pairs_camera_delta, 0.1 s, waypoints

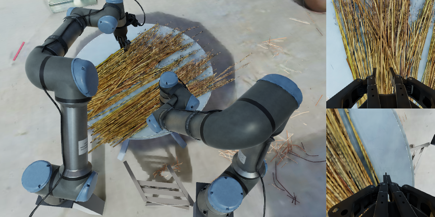R 21 37 1196, 0 51 86, 21 84 -50, 2. L -221 -340 1281, 0 51 86, 65 65 -38, 30. Camera 1090, 0 -51 -86

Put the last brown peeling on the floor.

R: position x=+80 y=+35 z=-20 rotation rx=+0.1 ry=-0.5 rz=-0.7 grip=-2 | L: position x=+0 y=+0 z=+1 rotation rx=-0.3 ry=+0.1 rz=+0.3 grip=+1
